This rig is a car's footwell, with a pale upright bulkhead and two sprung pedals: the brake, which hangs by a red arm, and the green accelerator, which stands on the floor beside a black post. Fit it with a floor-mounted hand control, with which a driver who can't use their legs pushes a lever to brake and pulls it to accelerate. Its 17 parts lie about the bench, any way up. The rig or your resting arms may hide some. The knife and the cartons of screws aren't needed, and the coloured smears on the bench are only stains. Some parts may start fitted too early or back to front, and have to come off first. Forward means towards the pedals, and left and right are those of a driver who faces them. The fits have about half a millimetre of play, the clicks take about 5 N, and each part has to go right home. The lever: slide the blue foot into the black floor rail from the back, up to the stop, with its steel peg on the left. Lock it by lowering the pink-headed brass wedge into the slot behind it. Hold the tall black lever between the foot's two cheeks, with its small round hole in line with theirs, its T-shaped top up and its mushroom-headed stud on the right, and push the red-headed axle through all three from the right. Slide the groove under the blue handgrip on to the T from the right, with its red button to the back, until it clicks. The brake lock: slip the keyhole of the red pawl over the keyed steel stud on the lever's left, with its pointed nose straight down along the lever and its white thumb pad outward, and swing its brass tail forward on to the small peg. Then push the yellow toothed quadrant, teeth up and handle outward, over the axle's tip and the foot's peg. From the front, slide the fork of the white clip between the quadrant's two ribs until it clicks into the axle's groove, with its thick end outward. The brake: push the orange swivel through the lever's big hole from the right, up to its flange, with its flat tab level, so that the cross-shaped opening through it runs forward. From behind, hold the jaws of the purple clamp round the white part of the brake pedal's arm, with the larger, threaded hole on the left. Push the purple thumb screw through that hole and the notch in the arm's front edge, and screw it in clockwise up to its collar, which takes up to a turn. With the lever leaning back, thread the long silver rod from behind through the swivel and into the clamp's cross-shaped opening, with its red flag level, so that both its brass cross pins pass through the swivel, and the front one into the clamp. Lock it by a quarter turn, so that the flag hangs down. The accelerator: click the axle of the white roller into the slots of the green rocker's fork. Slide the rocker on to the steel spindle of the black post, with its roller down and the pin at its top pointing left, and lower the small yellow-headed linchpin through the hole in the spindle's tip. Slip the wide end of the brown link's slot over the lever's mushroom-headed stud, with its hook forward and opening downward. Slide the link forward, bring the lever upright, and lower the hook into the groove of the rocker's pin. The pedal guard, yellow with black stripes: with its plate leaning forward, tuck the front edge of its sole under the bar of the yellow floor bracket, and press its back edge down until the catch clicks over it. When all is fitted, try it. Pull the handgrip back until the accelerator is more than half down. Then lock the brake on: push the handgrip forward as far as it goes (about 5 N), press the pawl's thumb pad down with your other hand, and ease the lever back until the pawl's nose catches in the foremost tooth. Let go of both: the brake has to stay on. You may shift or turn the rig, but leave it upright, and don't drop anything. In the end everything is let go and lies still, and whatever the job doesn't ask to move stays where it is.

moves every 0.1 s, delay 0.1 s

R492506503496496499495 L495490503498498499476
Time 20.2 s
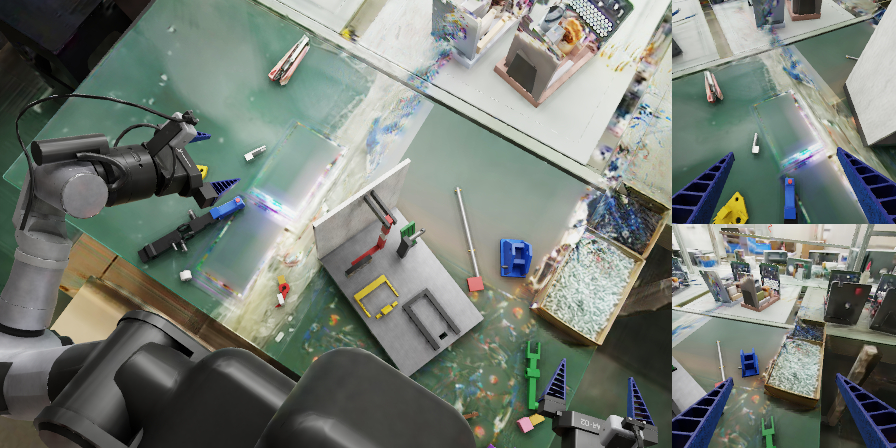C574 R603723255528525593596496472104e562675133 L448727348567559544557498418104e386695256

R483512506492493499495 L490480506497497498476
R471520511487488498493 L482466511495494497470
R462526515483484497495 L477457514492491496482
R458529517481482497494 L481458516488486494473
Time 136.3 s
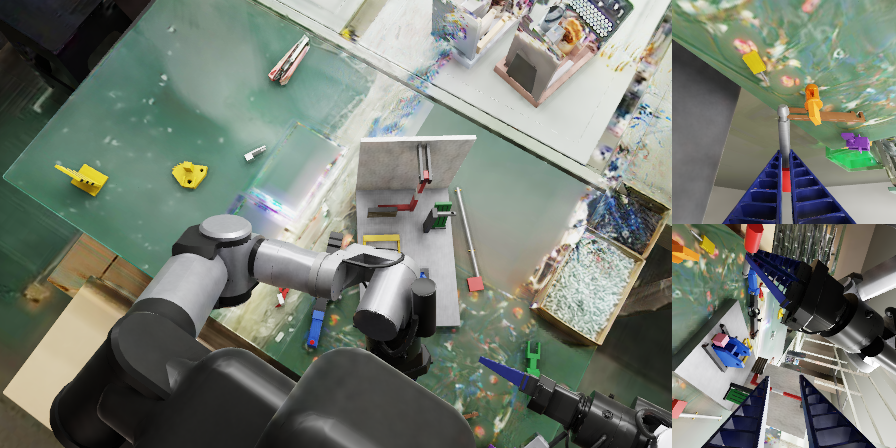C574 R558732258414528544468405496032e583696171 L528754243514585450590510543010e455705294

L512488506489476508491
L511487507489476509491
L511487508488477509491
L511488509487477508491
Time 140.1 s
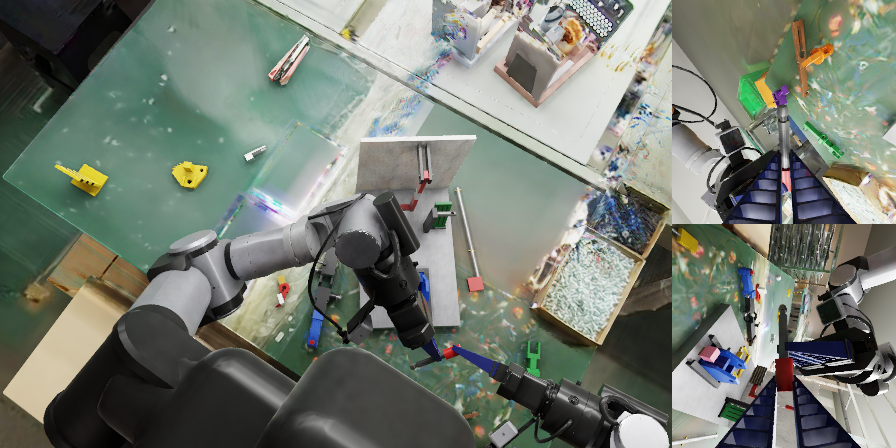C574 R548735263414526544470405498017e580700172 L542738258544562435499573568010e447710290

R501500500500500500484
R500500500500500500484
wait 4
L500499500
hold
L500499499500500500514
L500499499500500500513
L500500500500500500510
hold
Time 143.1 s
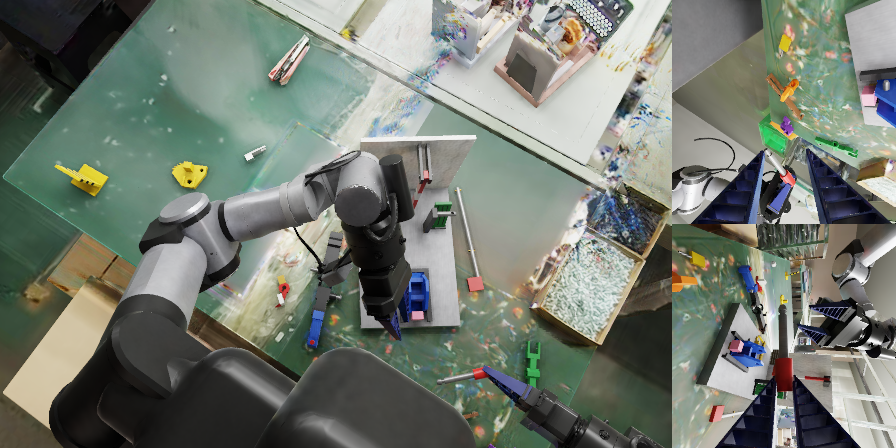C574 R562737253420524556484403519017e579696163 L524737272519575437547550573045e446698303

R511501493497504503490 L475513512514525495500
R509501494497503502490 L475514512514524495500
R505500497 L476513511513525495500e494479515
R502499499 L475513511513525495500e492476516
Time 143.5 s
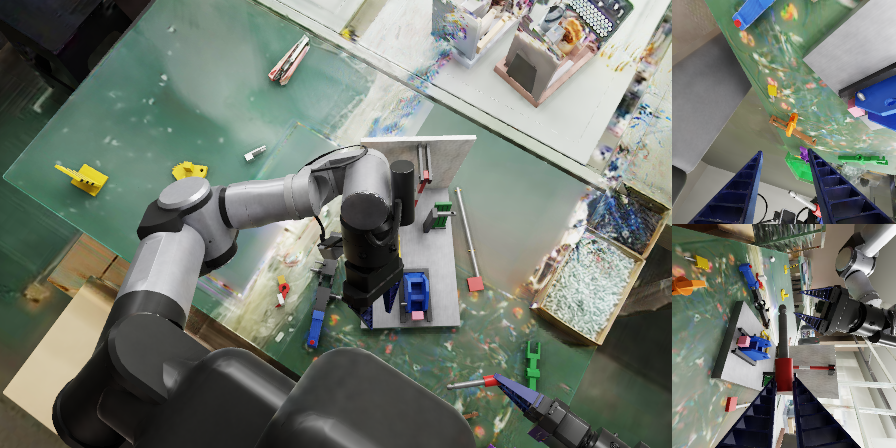C574 R565737251422524558487403522017e579695161 L515743276505585448576531558047e446692307

L475513513515525495500
L475513512514525495500
L475512511513525495500
L475512511514525495500e486483509
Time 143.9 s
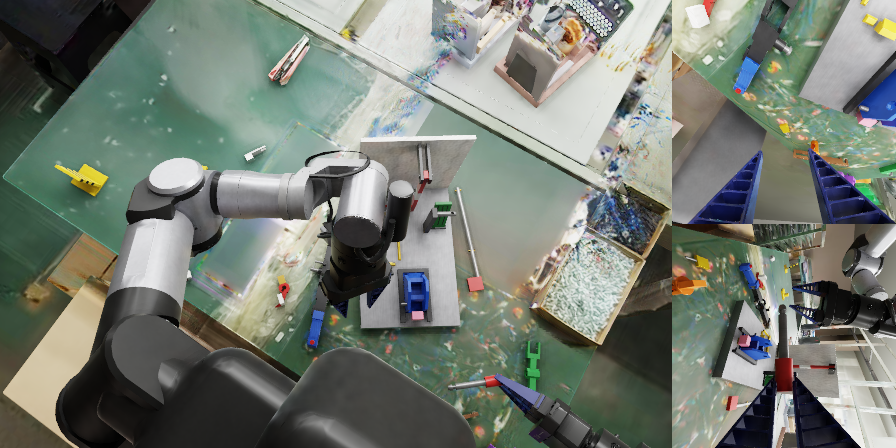C574 R565737251422524558488403523017e579695161 L505748282497594466595513530047e442686312

L475512510514525495500e484481509
L475512512514526495500
L478511509511522496500
L482510506508517497500
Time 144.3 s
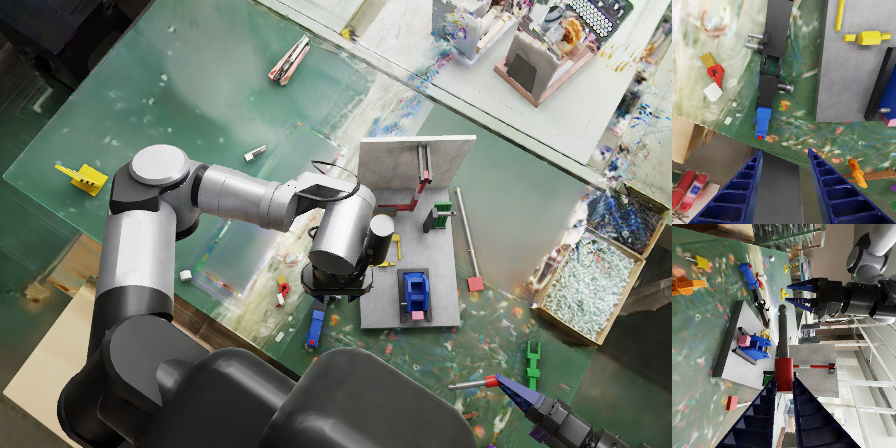C574 R565737251422523558488403523017e579695161 L496752287497599486600502496047e436681314

L486511504506512497500
L488512503505509498500
L491512501504507499500e494497500
L493512500502505500500e496498500
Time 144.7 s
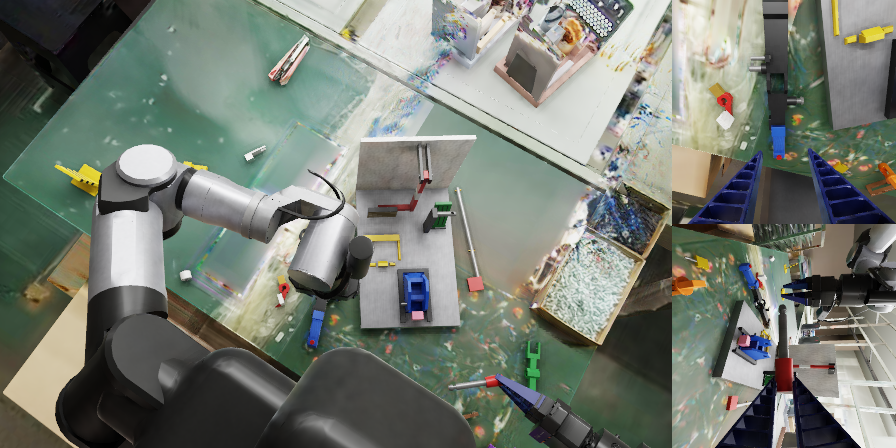C574 R565737251422523558488403523017e579695161 L492757288500600494598499481047e432680314

L496507501
L497502501
L498501501
L498501501
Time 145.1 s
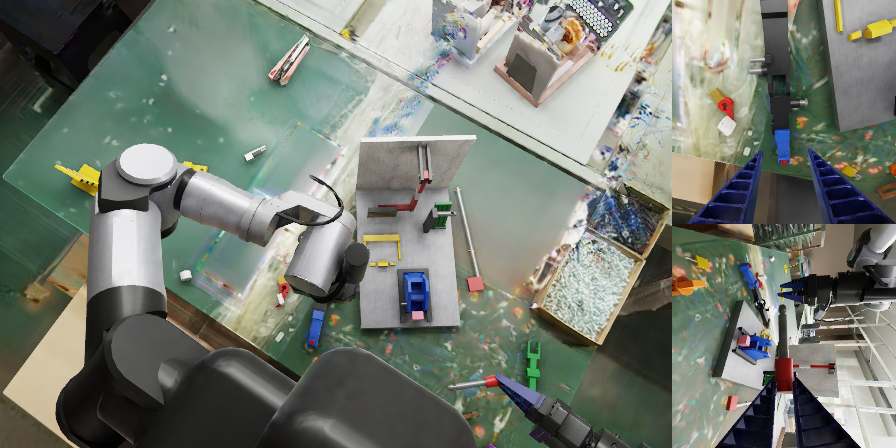C574 R565737251422523558488403523017e579695161 L492758289499600495598499479047e431680314

L498501501
L498501501
L498501501
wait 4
L499511500
L499522500
L498527497
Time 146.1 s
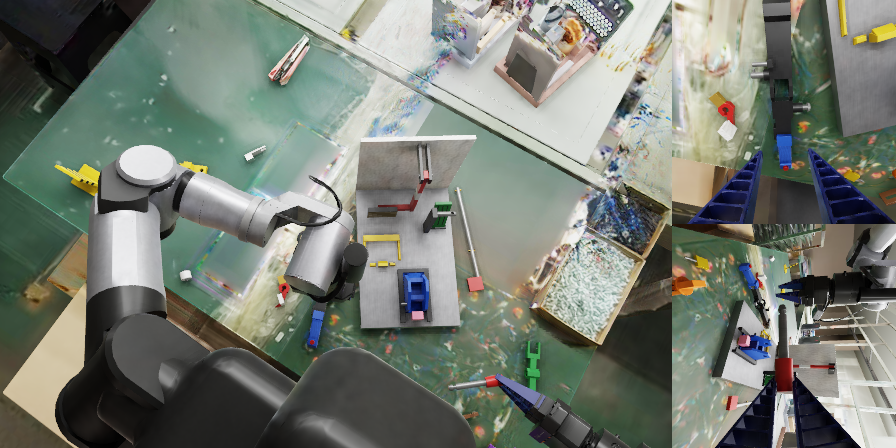C574 R565737251422523558488403523017e579695161 L491763289499600496598500479047e431682313

L499525497
L499515498
L500513498
L501515499
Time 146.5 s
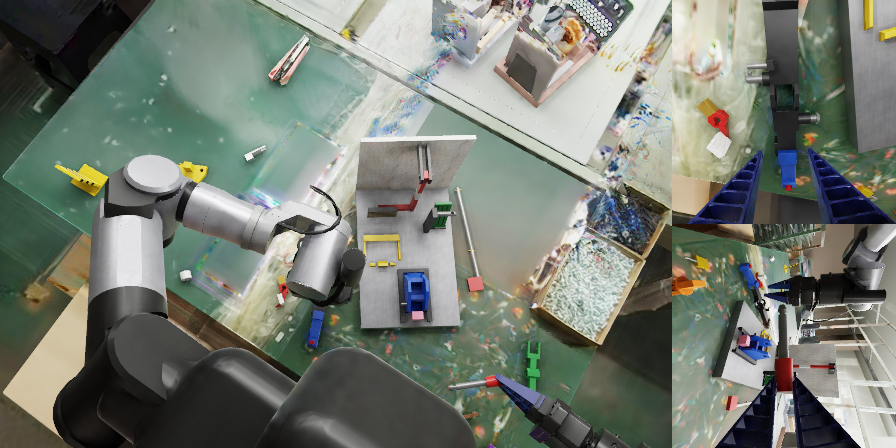C574 R565737251422523558488403523017e579695161 L491771289499600496598500479047e431686311

L499515497
L500508498e498508495
L501507498e498508495
L502507499
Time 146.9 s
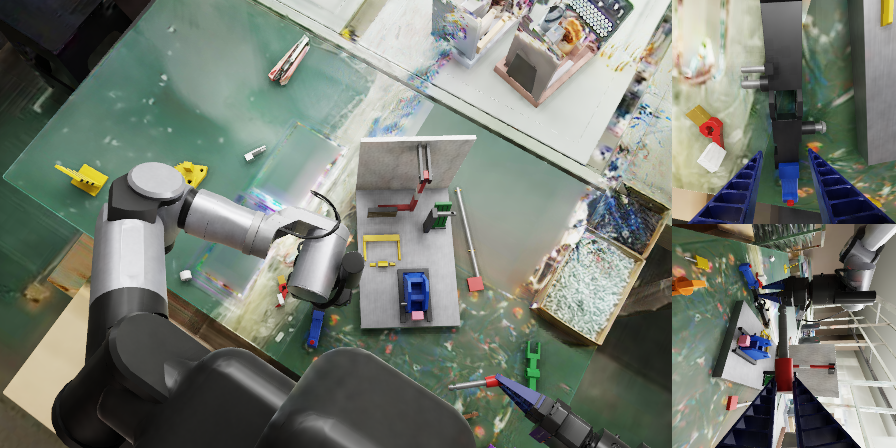C574 R565737251422523558488403523017e579695161 L490775289499600495598500479047e431688309

L501507499
L501506498
L501504498
L501503498
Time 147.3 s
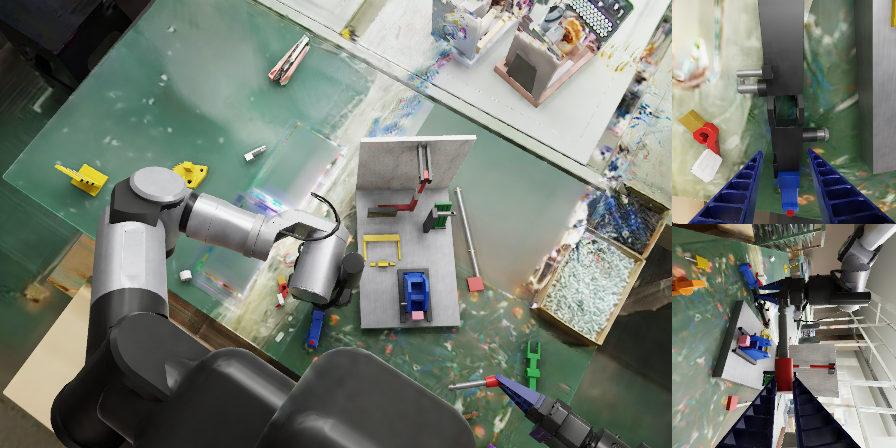C574 R565737251422523558488403523017e579695161 L490778289499600495598500479047e431690308

L501504499
L501505498
L501505498
L501503498500500499460
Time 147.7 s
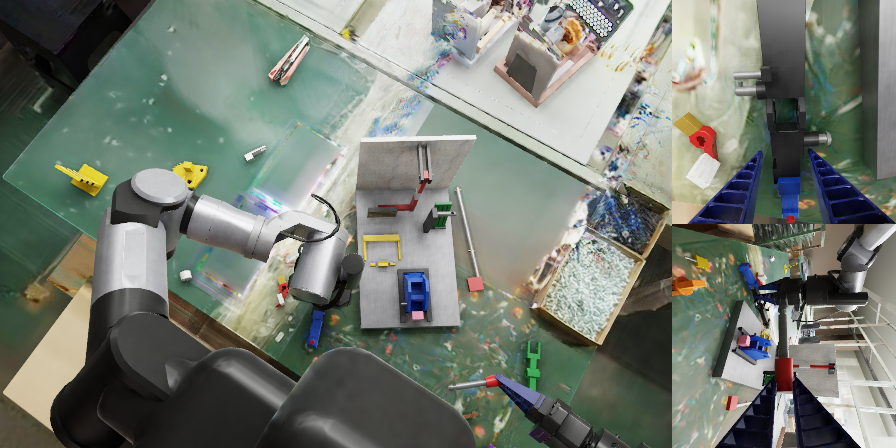C574 R565737251422523558488403523017e579695161 L490780289499600495598500479047e431690308

L501501499500500499460
L501499499500500500467
L500499499500500500479
L501500499500500500479
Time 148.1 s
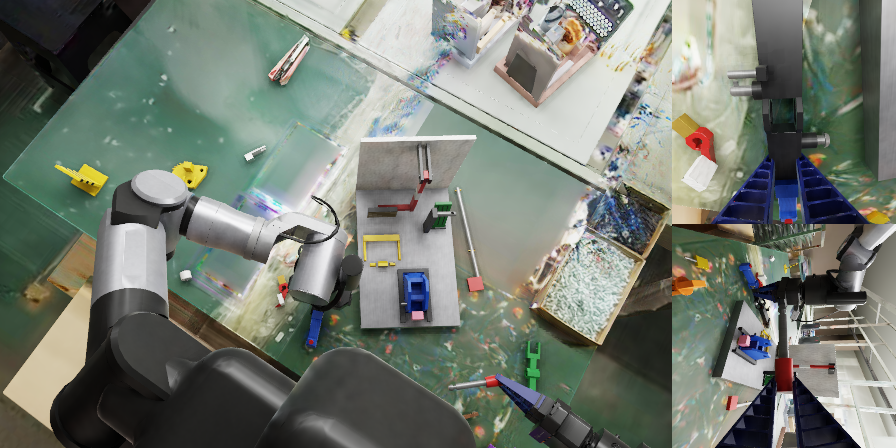C574 R565737251422523558488403523017e579695161 L490780288499600495598500479022e431691308

L501500500500500500479
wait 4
L501489499
L500479500
L502481501
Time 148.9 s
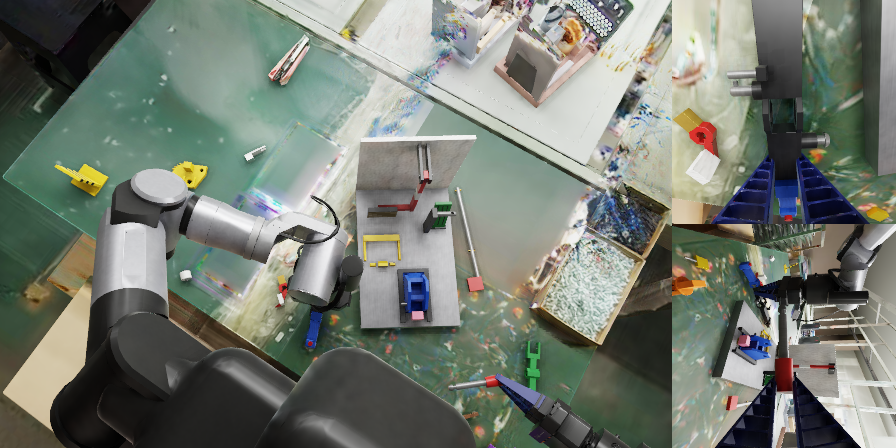C574 R565737251422523558488403523017e579695161 L490776288499600495598500479022e431690308

L502488500
L501494499
L501498500
hold
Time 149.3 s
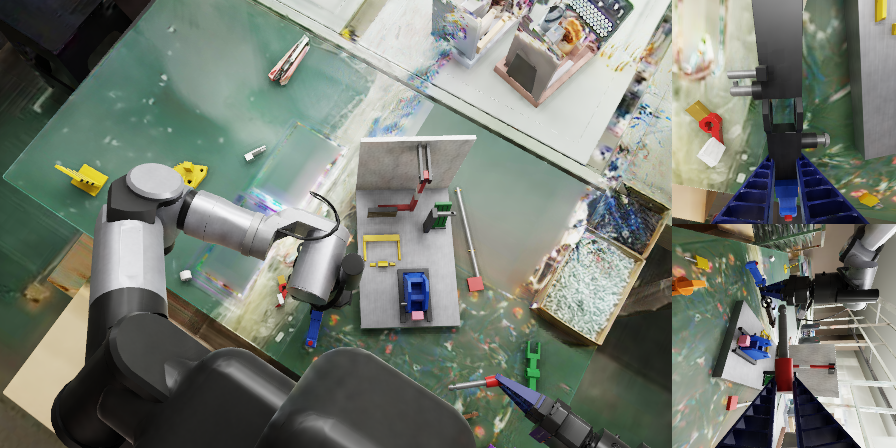C574 R565737251422523558488403523017e579695161 L490774288499600495598500479022e430688309

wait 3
L500502500499499500490
L501505500
L501509500
L500511498
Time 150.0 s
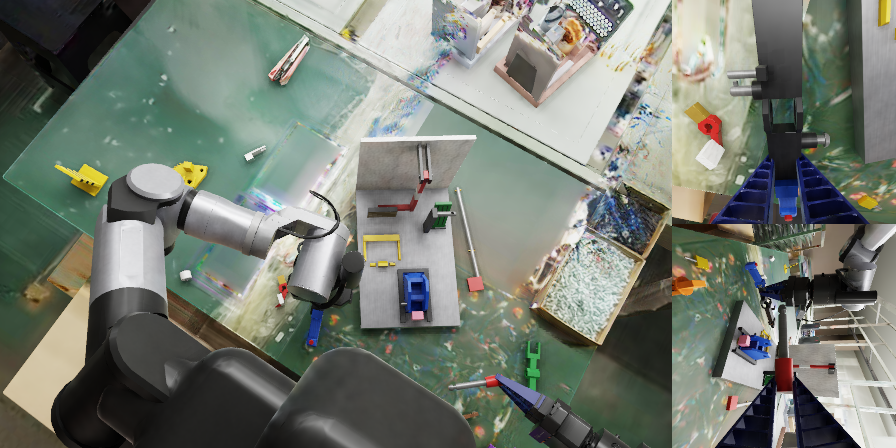C574 R565737251422523558488403523017e579695161 L491775288500600495598499480022e431689309

L499507498
L500503498
hold
hold
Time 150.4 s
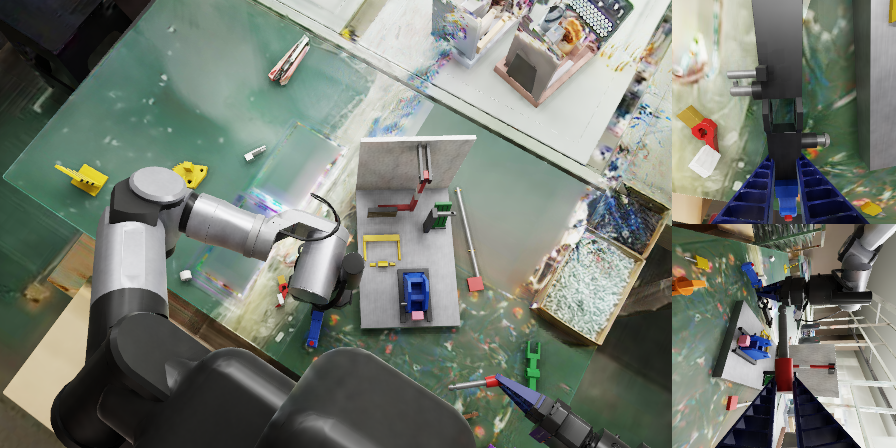C574 R565737251422523558488403523017e579695161 L491777288499600495598500480022e431690308

hold
L500503499
L500505499
L499504499
L500503500
L500504500
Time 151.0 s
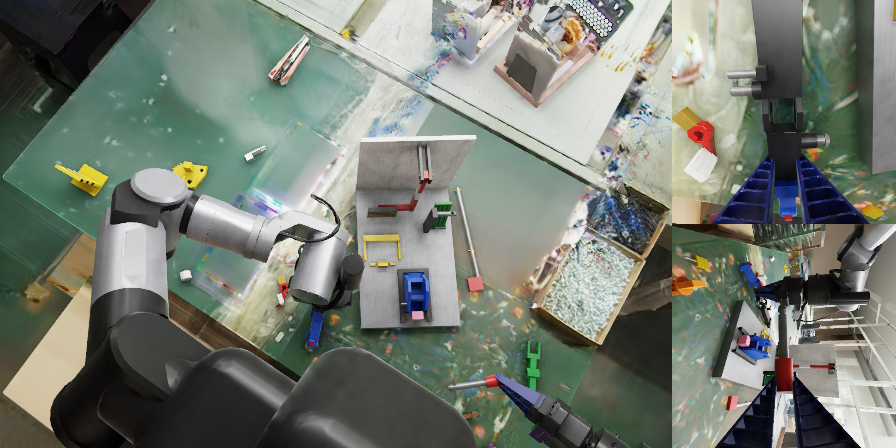C574 R565737251422523558488403523017e579695161 L491778288499600495598500480022e431690308

L500504499
L499503499
L500503500
L500502500
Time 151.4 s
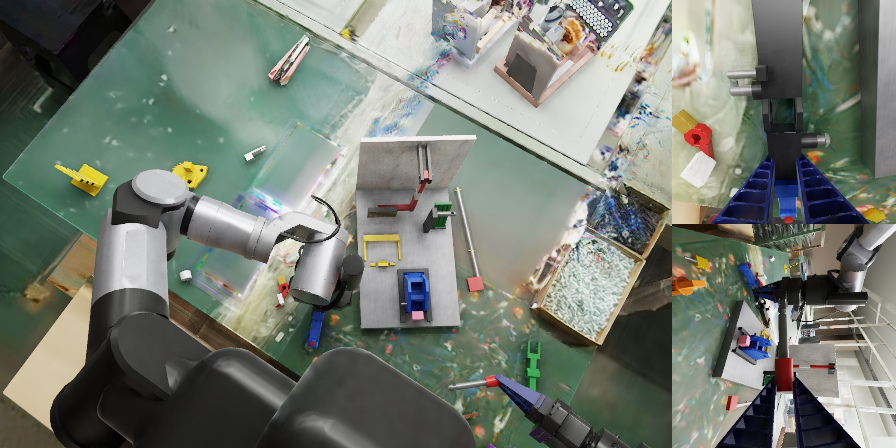C574 R565737251422523558488403523017e579695161 L491780288499600495598500480022e431691308

hold
hold
hold
L499489500
L499477501
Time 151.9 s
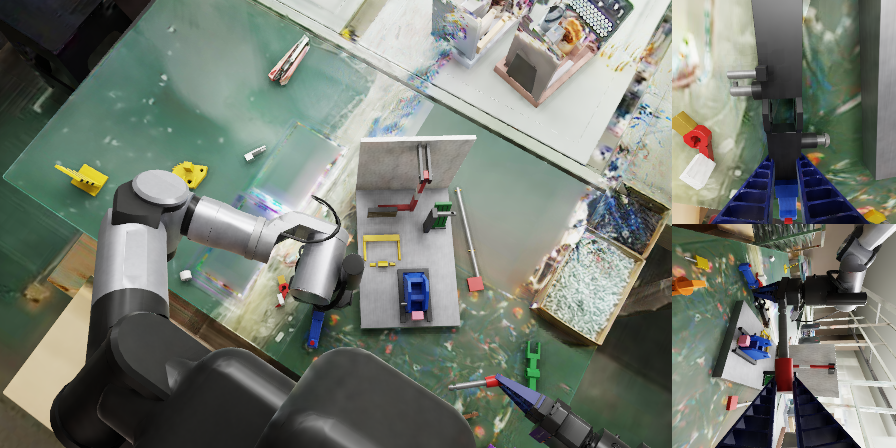C574 R565737251422523558488403523017e579695161 L490779287499600494598500480022e431690308

L499471507501502499490
L498471511501504499490
L492474519501508500490
L489477527501512500490
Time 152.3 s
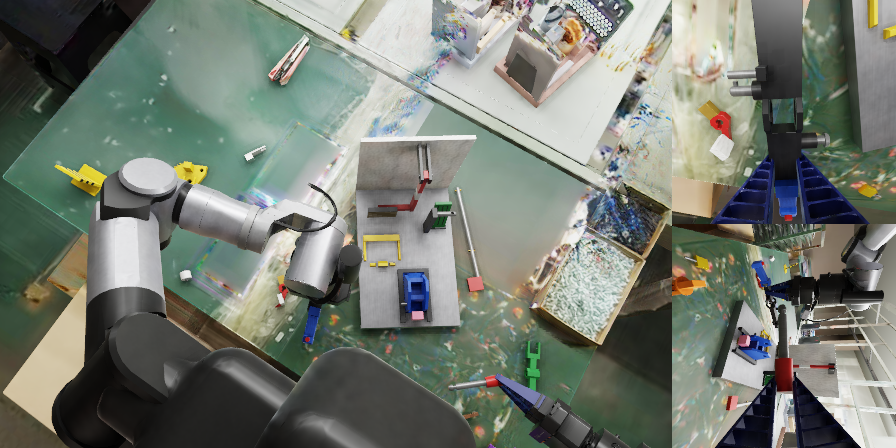C574 R565737251422523558488403523017e579695161 L489768291499600494596499473022e428683311

L480484538501517500490
L474489547501520500490e478481501
L471502548501519501490e479489497
L470513542500517501490
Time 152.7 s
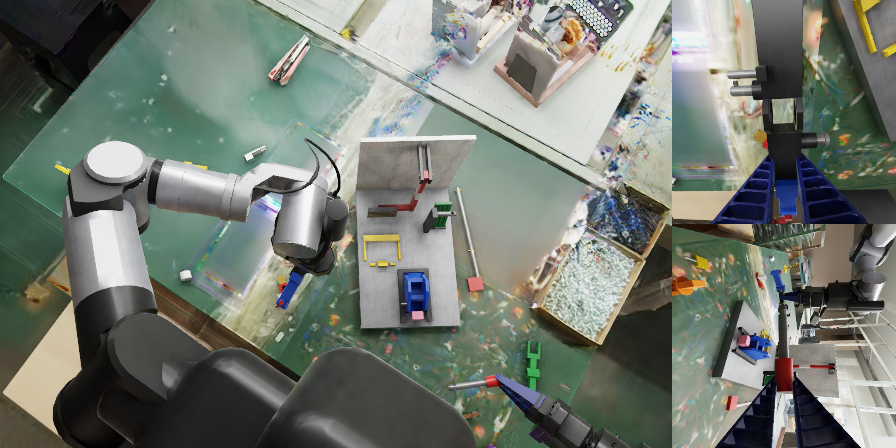C574 R565737251422523558488403523017e579695161 L480764309498600496584500445022e421676313

L476519529500512501490
L482520520500507500490
L490520510500505500490
L493519507
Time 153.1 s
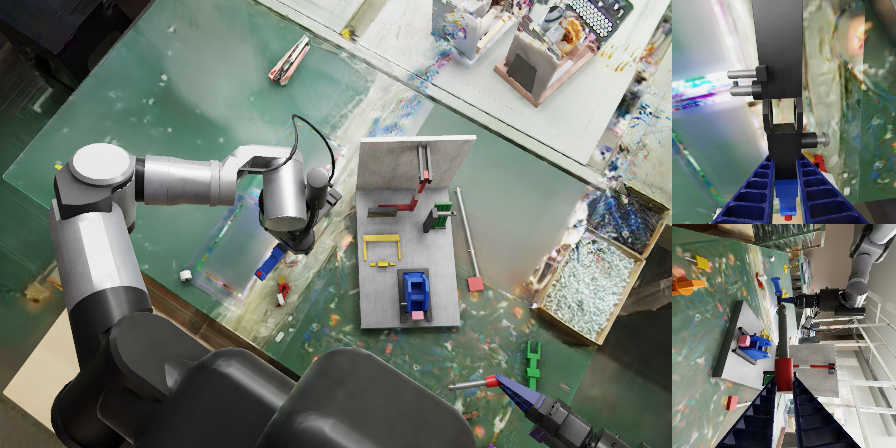C574 R565737251422523558488403523017e579695161 L472772318497600496575500434022e418676312

L498515502
L498512502
L499506501
hold
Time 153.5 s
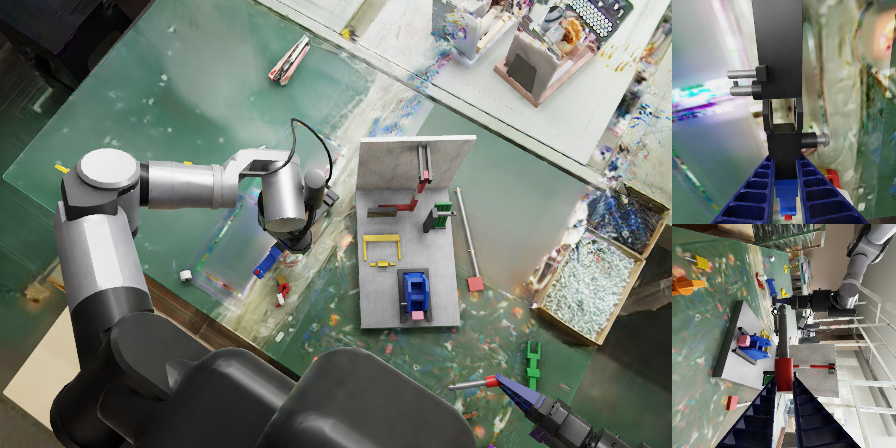C574 R565737251422523558488403523017e579695161 L471777319497600496575500434022e419679311

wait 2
L500502500
L500504500500501500490
L500504500
L500504500
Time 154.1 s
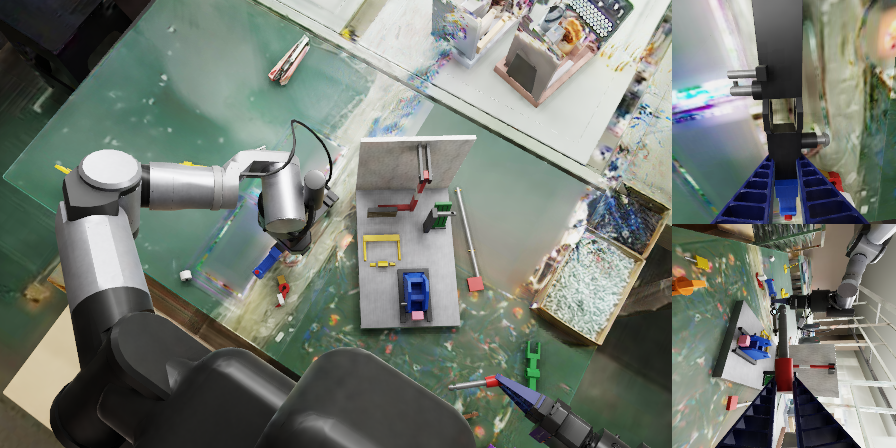C574 R565737251422523558488403523017e579695161 L471778319497600496574500433022e419679311

L500505500
L500504500
L500503500499500501490
L500503500
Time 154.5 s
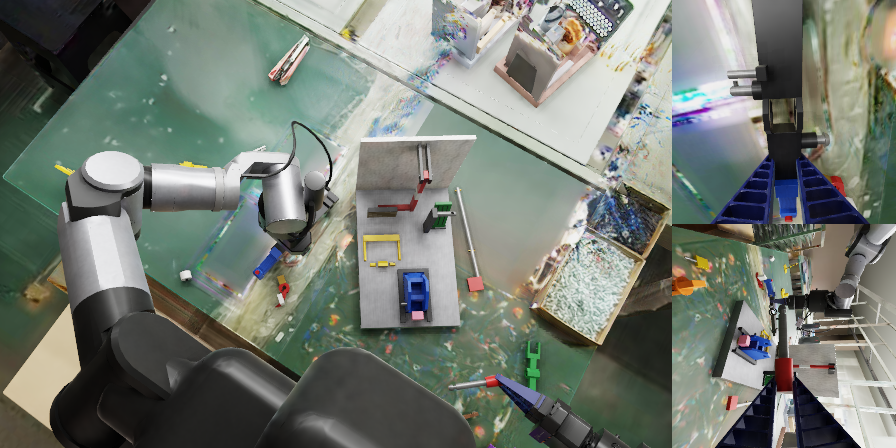C574 R565737251422523558488403523017e579695161 L471780319496600496574500433022e419680311

hold
hold
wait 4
L500500500500500500521
L500500500500500500521
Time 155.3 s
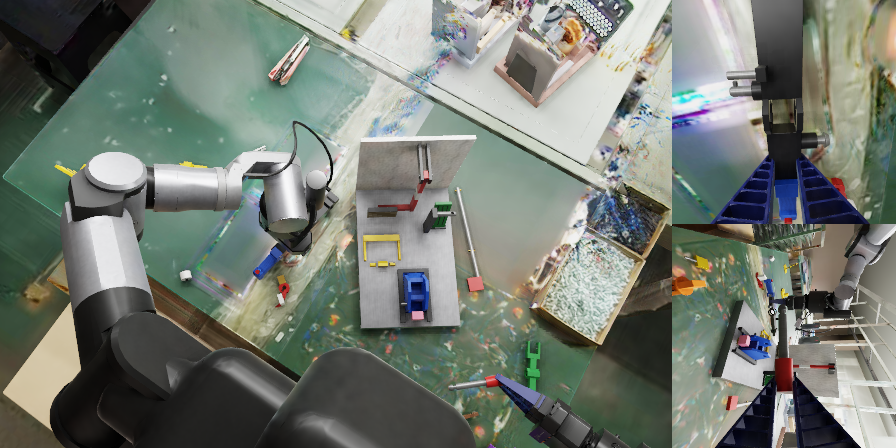C574 R565737251422523558488403523017e579695161 L471780319496600496574500433025e420681311

L500500500500500500517
hold
hold
hold
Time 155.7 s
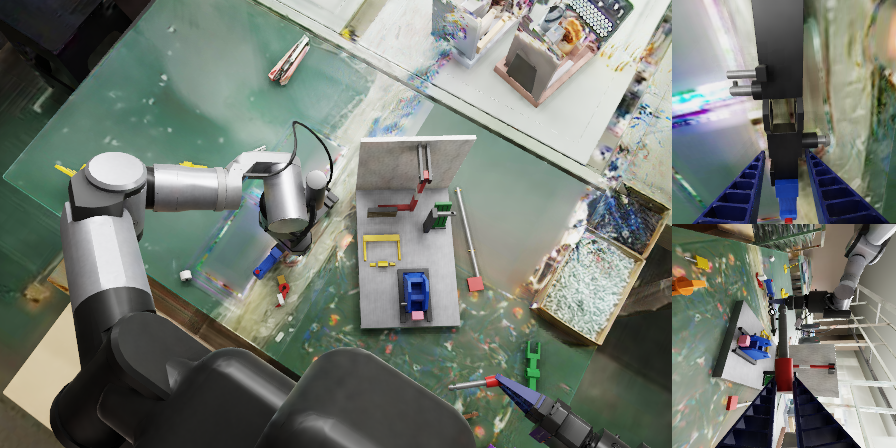C574 R565737251422523558488403523017e579695161 L471780319496600496574500433042e420680311

hold
L501496500
L501492501
L501488502
L500486502
L501482502
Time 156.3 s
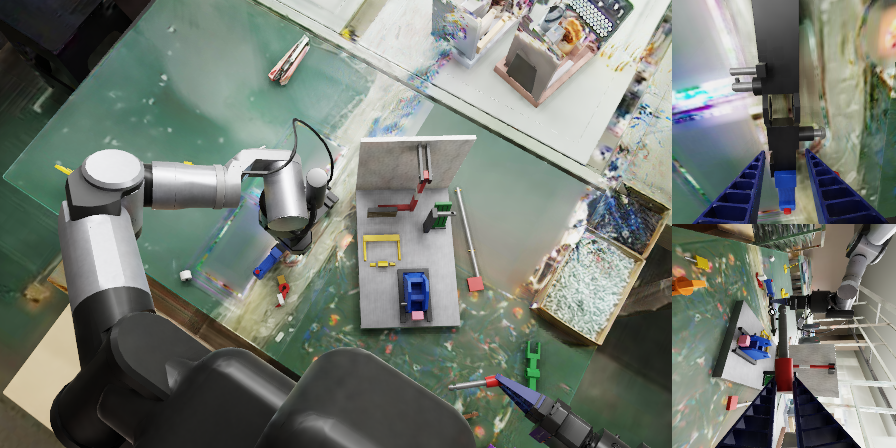C574 R565737251422523558488403523017e579695161 L471776319496600495574500433042e419678311

L501478503
L498483499505500496500
L494491495509500492500
L488493485512501489506
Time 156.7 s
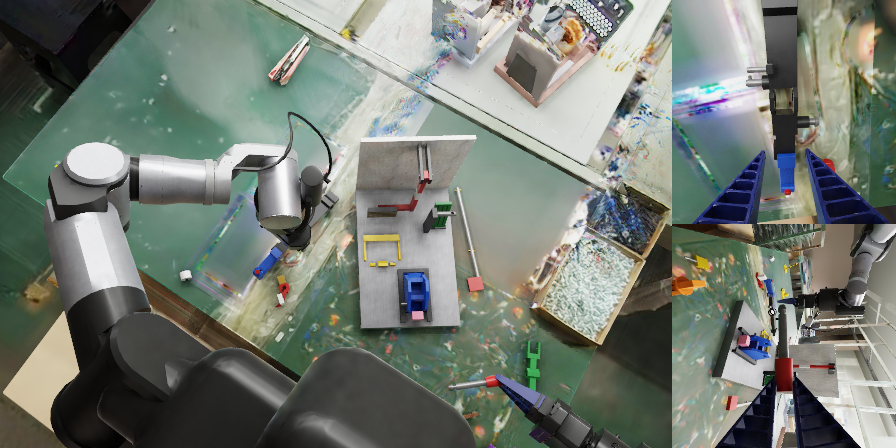C574 R565737251422523558488403523017e579695161 L471770319502600502574500433042e412673310

L486490482516500486506
L485489477517501484506
L484489475518502483500
L484491475516501485500e462487464
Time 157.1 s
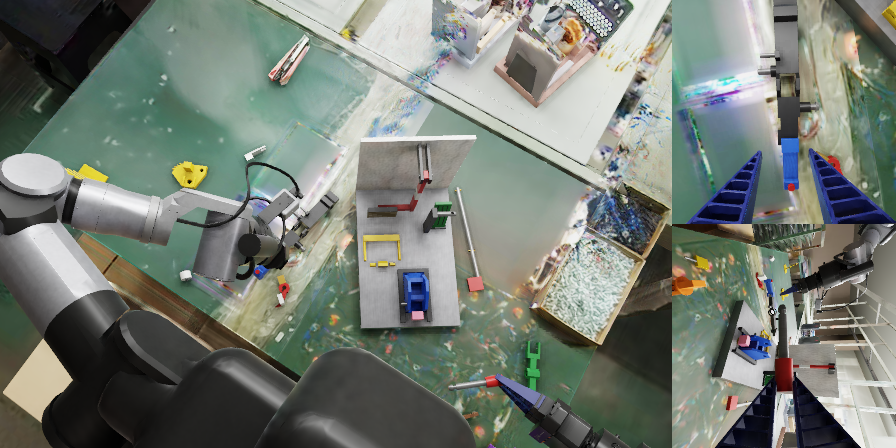C574 R565737251422523558488403523017e579695161 L466765315525592530574501433050e395665300

L484492474514500486500e467492463
L486494480511500488500
L488497484509500491500
L491501490506500495500
